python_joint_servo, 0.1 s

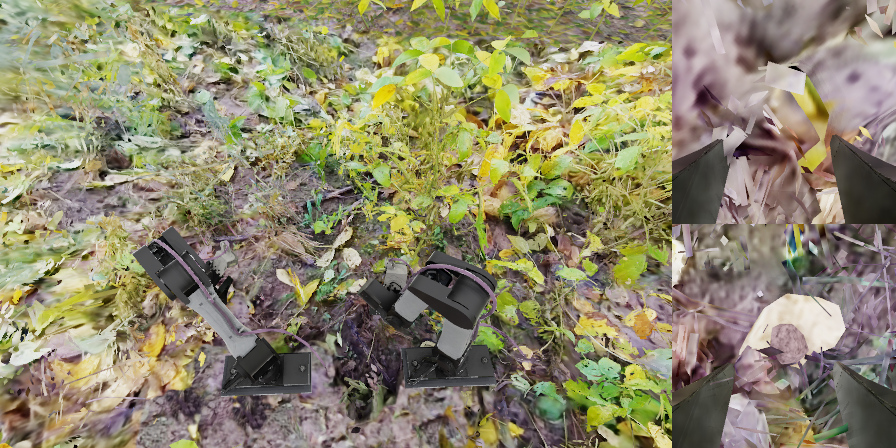R joints 50 99 16 15 32 52, 192 -107 290, 61 -10 -79, -15 -99 1, 68. L joints 43 126 68 -43 22 91, 246 419 284, 12 -39 -91, -73 -66 19, 67. Camera -177 37 1361, 53 0 -85, -4 -100 -3
right.servo_j([0.865, 1.733, 0.286, 0.254, 0.551, 0.904])
right.gripper.move(0.068)
left.servo_j([0.750, 2.203, 1.184, -0.747, 0.378, 1.585])
left.gripper.move(0.067)

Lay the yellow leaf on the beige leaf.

right.servo_j([0.768, 1.642, 0.254, 0.284, 0.404, 0.568])
right.gripper.move(0.064)
left.servo_j([0.752, 2.237, 1.182, -0.747, 0.370, 1.604])
left.gripper.move(0.061)
